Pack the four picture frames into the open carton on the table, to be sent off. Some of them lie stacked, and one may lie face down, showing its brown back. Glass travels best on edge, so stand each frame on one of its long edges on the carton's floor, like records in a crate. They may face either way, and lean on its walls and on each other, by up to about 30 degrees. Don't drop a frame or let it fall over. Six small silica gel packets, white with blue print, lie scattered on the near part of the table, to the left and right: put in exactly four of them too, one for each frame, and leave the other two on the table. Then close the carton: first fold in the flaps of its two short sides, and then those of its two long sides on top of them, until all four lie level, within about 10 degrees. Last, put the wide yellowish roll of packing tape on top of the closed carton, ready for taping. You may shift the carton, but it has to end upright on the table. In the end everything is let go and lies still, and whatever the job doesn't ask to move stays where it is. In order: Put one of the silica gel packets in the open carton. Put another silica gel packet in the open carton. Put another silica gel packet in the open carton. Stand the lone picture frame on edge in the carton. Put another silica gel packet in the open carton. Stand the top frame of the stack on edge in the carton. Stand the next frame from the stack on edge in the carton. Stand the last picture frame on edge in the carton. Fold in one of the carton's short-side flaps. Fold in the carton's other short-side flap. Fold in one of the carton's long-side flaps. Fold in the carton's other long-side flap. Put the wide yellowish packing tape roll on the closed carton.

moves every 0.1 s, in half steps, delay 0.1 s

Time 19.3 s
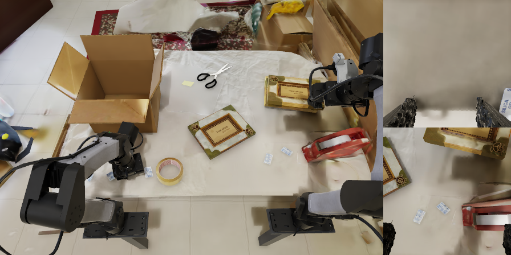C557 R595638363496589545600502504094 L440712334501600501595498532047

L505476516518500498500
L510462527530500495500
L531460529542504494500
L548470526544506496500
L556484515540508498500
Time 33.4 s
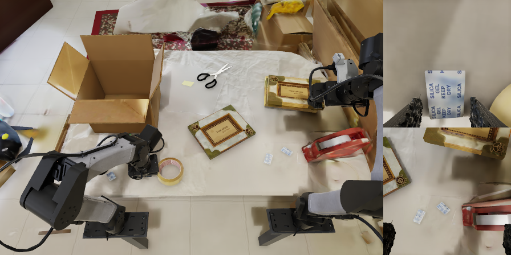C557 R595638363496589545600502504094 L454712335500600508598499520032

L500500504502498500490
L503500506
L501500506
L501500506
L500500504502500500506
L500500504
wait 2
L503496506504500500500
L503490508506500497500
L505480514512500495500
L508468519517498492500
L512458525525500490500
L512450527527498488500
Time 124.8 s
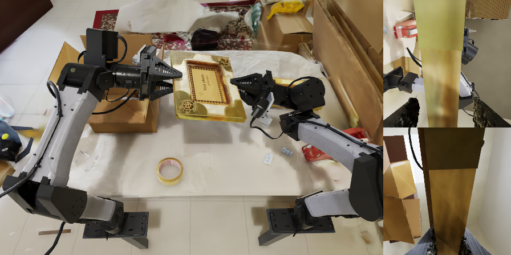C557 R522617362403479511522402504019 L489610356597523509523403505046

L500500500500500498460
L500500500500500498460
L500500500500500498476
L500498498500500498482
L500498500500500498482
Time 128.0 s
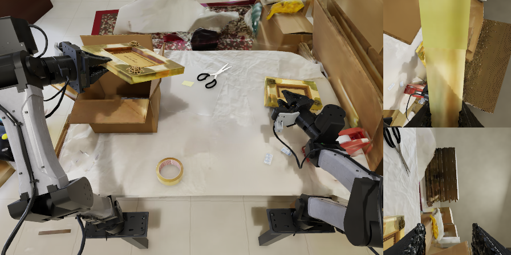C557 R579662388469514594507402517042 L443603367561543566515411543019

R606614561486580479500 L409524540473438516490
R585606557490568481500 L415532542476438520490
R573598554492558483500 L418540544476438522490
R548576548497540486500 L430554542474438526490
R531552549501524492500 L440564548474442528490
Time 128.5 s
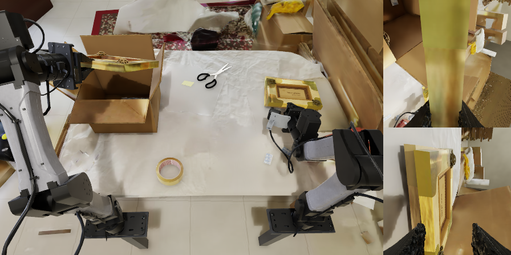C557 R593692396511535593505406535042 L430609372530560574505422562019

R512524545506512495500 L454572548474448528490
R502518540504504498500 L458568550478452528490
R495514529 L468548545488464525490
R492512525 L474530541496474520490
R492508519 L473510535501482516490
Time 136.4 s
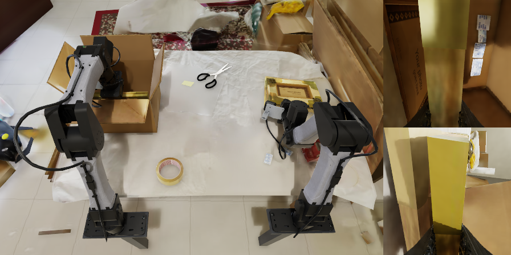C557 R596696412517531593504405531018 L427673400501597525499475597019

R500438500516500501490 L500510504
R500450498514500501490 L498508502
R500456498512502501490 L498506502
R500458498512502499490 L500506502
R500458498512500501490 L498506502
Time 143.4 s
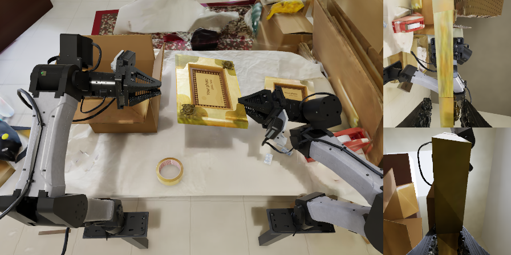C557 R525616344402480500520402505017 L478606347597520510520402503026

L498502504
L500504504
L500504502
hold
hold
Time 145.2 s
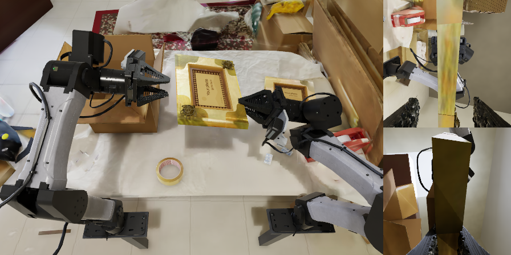C557 R525616344402480500520402504017 L485608350598521504521403509046

L544504518508496499500
L529492511512496497500
L519486506514496497500
L508484503514496497500
L504486500512496497500
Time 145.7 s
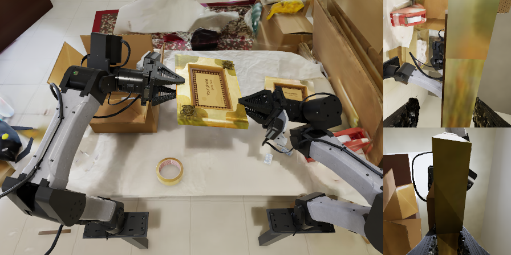C557 R525616344402480500520402504017 L491611352598522504521403510046

L502488498510496499500
L500488496510498499500
L499488494510498499500
L499488494510498499500
L499488494510498499500
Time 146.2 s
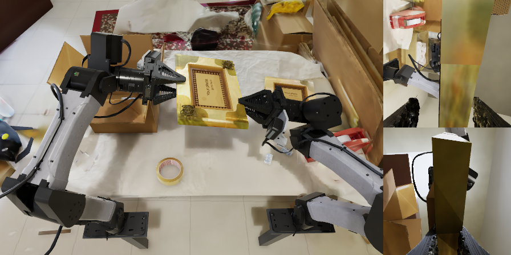C557 R525616344402480500520402504017 L492610353597522505521403509046

L500494496508500499500
hold
L500506504
L500506504
hold
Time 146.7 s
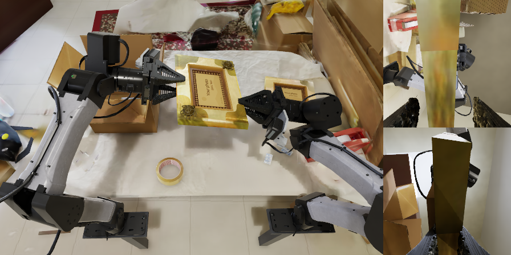C557 R525616344402480500520402504017 L492609352598521506521402506046

hold
hold
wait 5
L500502502498500500460
L500502502498500500460
L500502502498500500476
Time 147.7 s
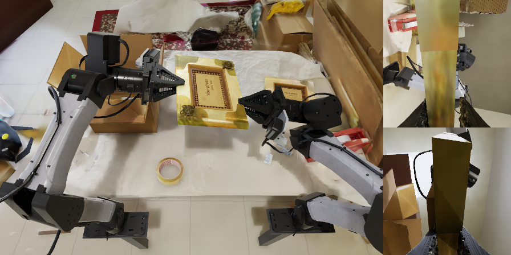C557 R525615344402480500520402504017 L491609352597521507521402505017

L502500500498500498484
L502500500498500498484
L500500500498500500484
hold
hold
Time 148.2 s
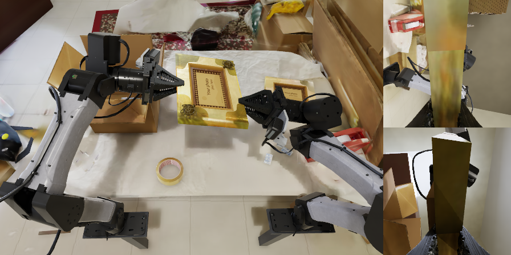C557 R525616344402480500520402504017 L492609352598521507521402505017

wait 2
R500498498502498500536
R500498496502498500536
R509496491504496500527 L500498498
R515498485502492500500 L501486492506504495490
R537508493500496498500 L493484489506504495490
R557524505495500494500 L485486485504506496490
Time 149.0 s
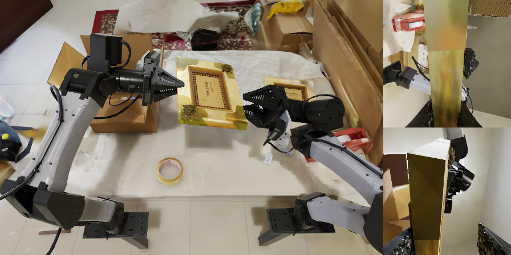C557 R527614342402479498521402501052 L492611352597523506522403509017

R584558545487524491500 L455482488500498498490
R599584569477542488500 L429474488498492500490
R599602577473554486500 L405462498496478500490
R593604574473560486500 L398462501492468501490
R589608576473566486500 L400468505486460501490
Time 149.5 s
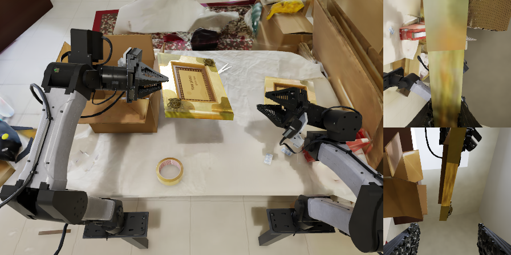C557 R546625353405485528515401500052 L477608357594526521523404515017

R594618590471574487500 L404472507484458501490
R604626603469584489500 L411476510484456503490
R612632606469590487500 L411480516482452506490
R618630604471594487500 L414488522478450506490
R621622600474596484500 L412492526476448506490
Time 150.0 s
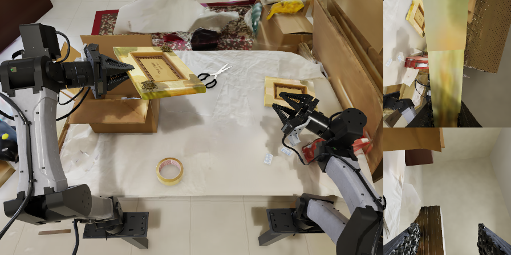C557 R564643369430496571510401505052 L457603362581533548520407530017

R625618595476596484500 L412496526477446508490
R627618595477596486500 L412498528477446508490
R622616587479596486500 L416504528477444510490
R614604582484592483500 L416508530479442512490
R607590577490588483500 L420518529477442514490
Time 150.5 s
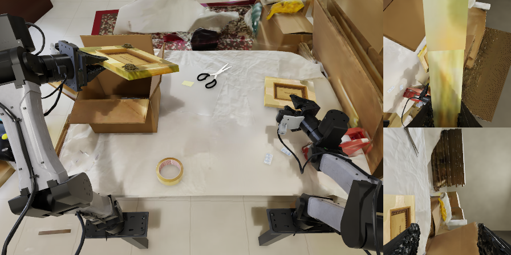C557 R585668387479519596508403521052 L440604369558546567513413548017

R607582577492588483500 L418520531480440518490
R591576576496576482500 L425530535480440520490
R580560581503566484500 L429538534480440524490
R557542573507548489500 L443546537480444526490
R535534559508532495500 L449556541482444528490
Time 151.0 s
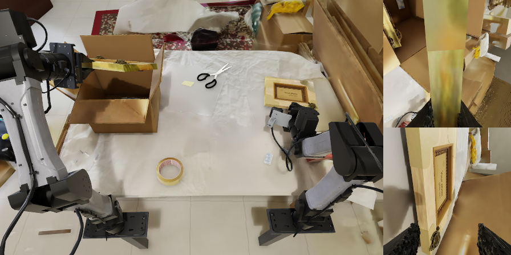C557 R600694400524536590507407535052 L429611373528564572505424565017

R516520543508516499500 L458560544482450528490
R505520536506508501500 L464556541486456527490
R499512528506502503500 L469532537496466522490
R496506524508500503500 L477518530501476516490
R496496518508500503500 L476500526507482511490
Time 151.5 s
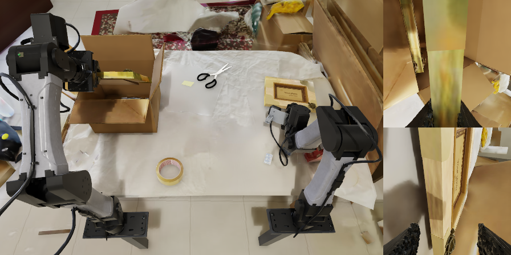C557 R603700404531538587507408537052 L428625377508577563501437577017

R495492516510500503500 L480492522511486509490
R495490516510500503500 L482488522511490507490
R495490516510500503500 L486488519511492507490
R495492514508500503500 L487486517511492507490
R493492515508500503500 L487486517513492507490
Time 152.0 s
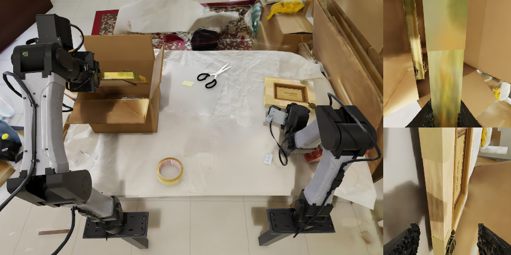C557 R603700405531537588508407536052 L427625378504577563500437577017

R495494512506500503500 L489488515510494505490
R495494509506500501500 L491488511508496503490
R494496505 L494486503506498501490
R496498502 L498488500
L498492498
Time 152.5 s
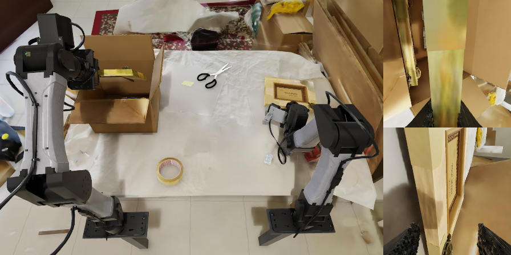C557 R602699406531534589509406533052 L426625380501575566499434575017

L500492496
L500492496
L500492496
L500492496
L502492496
L502492496
L502492496
L502494496
L502496496
L502498496
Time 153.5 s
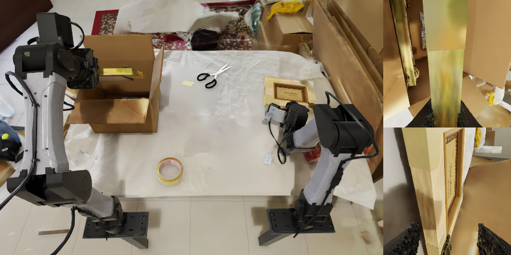C557 R602699406531534589509406533052 L426624380501575567499433575017

hold
L504500498
hold
hold
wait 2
R500506502498500500515 L500504504494500505490
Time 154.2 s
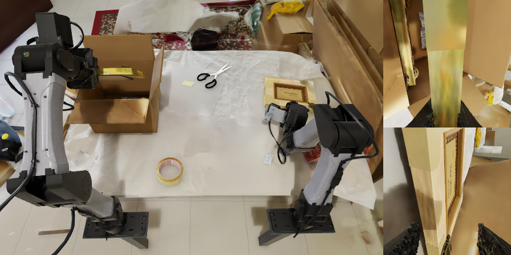C557 R602699406531534589509406533052 L426623380501574567499433574017

R503512506498500500515 L499504510491498507490
R505516510496500500508 L499504536483498516490
R505520512 L502518566474498520490
R505516510 L504548590468498521490
R505514508496500500500 L502574592463496517490
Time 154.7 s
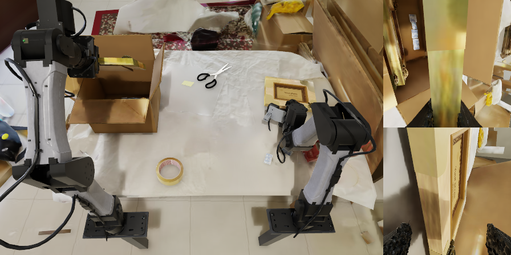C557 R602702408531535588509407535066 L428617389498574567504433574017

R505508506 L496600573465496511490
R505502506 L491608559468496505490
R504508500 L489618539470496501490
R504510498 L490624541474496496490
R504508498 L490632543475496494490
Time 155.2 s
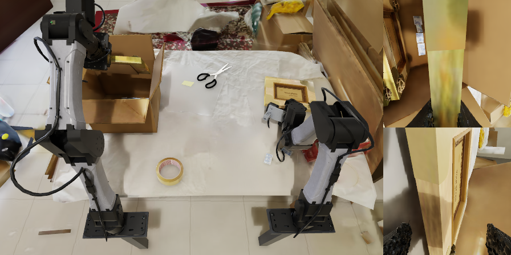C557 R602702410531535588509406534066 L429632399496584555506446584017

R504506498 L490624543479496492490
R502506498 L487616539483494491490
R502506498 L489616535483496489490
R502506498 L493622529479496492490
R502506498 L494622525475496492490
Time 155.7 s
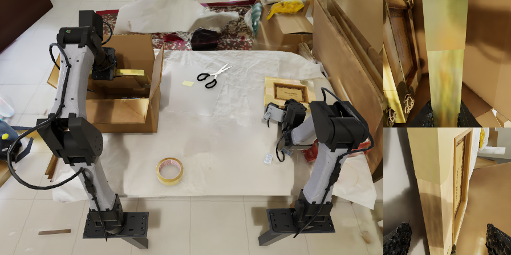C557 R602702409531535588509407534066 L427649403499589546502454589017

R502506498 L496622522473496494490
R502504498 L495622516470498497490
L495614509470498497490
L494606505472498497490
L496588498476498498490
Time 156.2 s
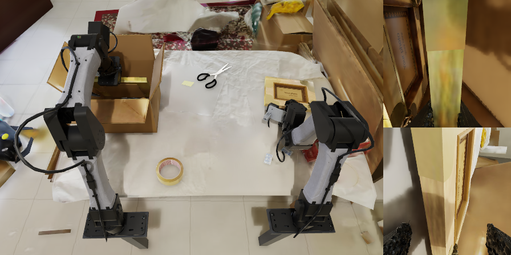C557 R603703409531536588509407535066 L427662407500593538502462593017

L495576494478498498490
L497568492480498498490
L497564490480498498490
L497562490482498498490
L497560490482498498490
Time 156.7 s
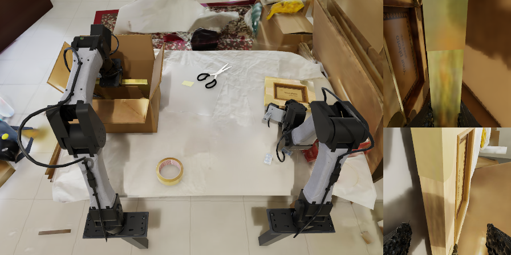C557 R603703409531536588509407535066 L427664408500593537501463593017

L497560490482498498490
L497560488482498498490
L497554488482498498490
L499536490488498499490
L499512494494498501490
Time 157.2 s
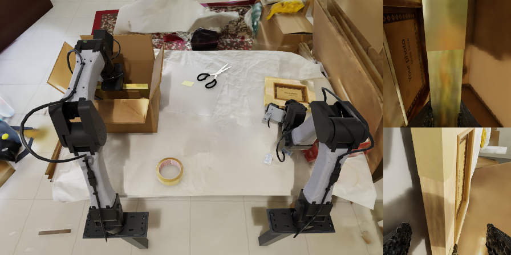C557 R603703409531536588509407535066 L427672407501595530501470595017

L501498494
L500494496
L500494496
L500496496
L500496496
L500496496
L500496496
L500496496
L500494496
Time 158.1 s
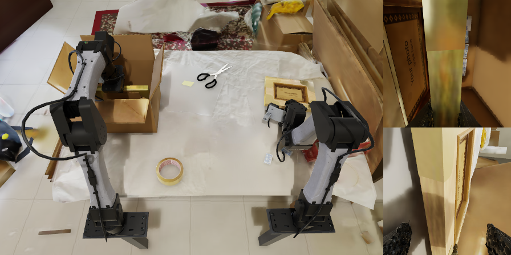C557 R603703409531536588509407535066 L427673407501596529500471596017

L498494498
L498494500
L498494500
L498494502
L498494502
L498494502
L498494502
L498494502
L500496502
hold
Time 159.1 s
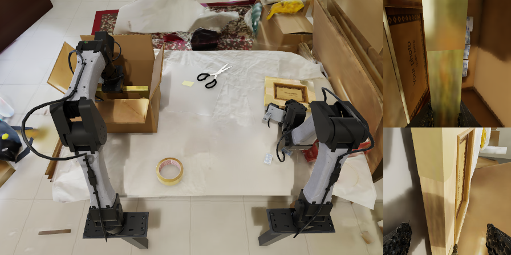C557 R603703409531536588509407535066 L426672407500596528500472596017

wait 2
R500502502 L500506500500500498490
R502502504 L500512500498500498490
R505502512502502500500 L500518500496500498490
R508502519 L502524500
R510502527504504500500 L502526500494500499490
R513502533504504500500 L502528500494500499490
R513502531504504500500 L502528500494500499490
R512502527 L502526500494502499490
R510502521 L502528500494502499490
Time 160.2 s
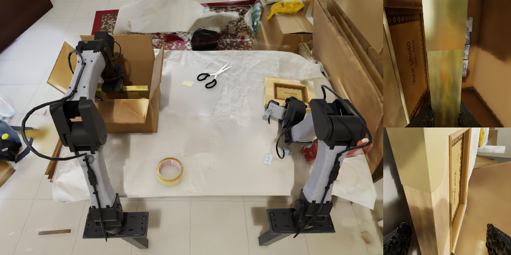C557 R604703414532535588509406533066 L426672407500596528500472596017

R508502517504504500500 L502526500494502499490
R505502514 L502526500494502499490
R505502510 L502524500
R505502508 L502520498
R505502508 L502514498
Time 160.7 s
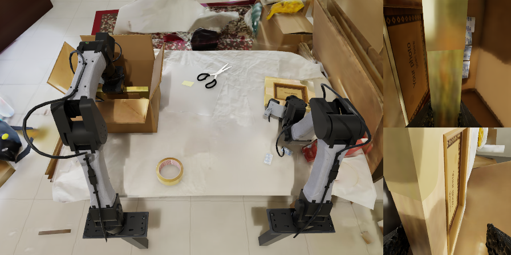C557 R605703415532534588509406533066 L427674407500596527500473596017

R505502506 L502514498
R502502502 L502514498
L502514498
L502514498
R502502498 L502514498
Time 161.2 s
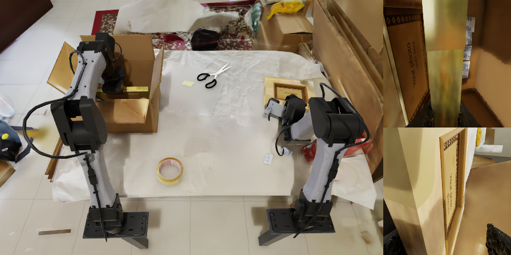C557 R605703416532533589509406532066 L427674407500596527500473596017

L502514498
L502514498
L502514498
L502514498
L502512498
L502514498
L502514498
L502514498
R500502500498500500460 L502506496496500498514
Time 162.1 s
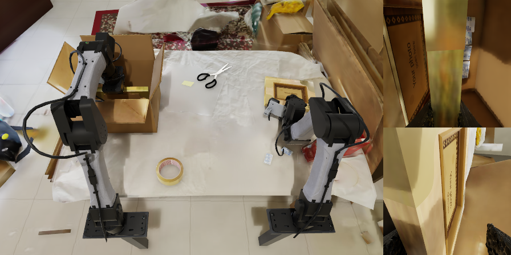C557 R605703416533533589510405531066 L427674407500596527500473596017

R500502500498500500460 L501498494496500498508
R498492502502498500460 L502496496498500498506
R499470508510498499473 L502494496
R499464508512498501476 L502486496500500500500
R497466506510498501477 L501480494502500500500
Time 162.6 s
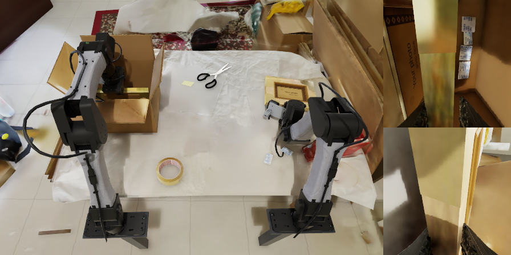C557 R605706415534536587509407535024 L427674407500596527500473596024

R497456506512498501477 L503464488506500499500
R497444506514498501490 L503448484510500499500
R497432506516498501490 L504432476512502499500
R498422504518498500490 L505414469516504499500
R496422502516498501490 L519384460522512494500
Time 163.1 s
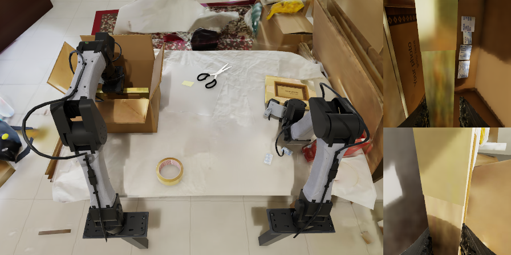C557 R605702416534533588509406532021 L427671406500596529500471596024

R496430498510496501480 L530366453525522488500
R483416491508490503482 L551358441530538479500
R473390488509482505482 L566358432536552473500
R444360475517462511482 L575366423537558469500
R419334467527446514490 L581382412535562467500
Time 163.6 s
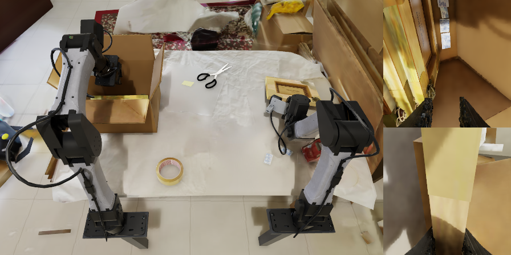C557 R603693413529536589509407535019 L433649399517587546512452587024

R402334457535436515490 L585400414535564467500
R395344451536430517490 L585408414535566467500
R391360446533428515490 L587410414537566467500
R388368440533426515490 L586404412541566466500
R386366434535426515490 L586404408543564464500
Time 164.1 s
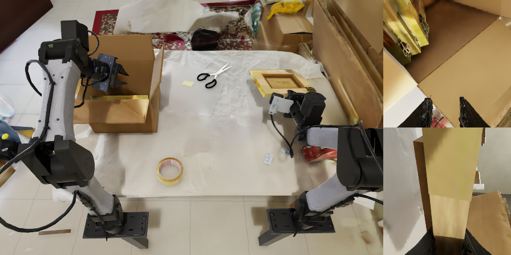C557 R588673403493527596510404528018 L446636385549573548529435570024

R385366430535426515490 L586402406543564464500
R385366424535426515490 L586402404543564464500
R384366420536426517490 L586404402543564464500
R384372414536424517490 L585410396541564464500
R381376408533424515490 L585410392539564462500
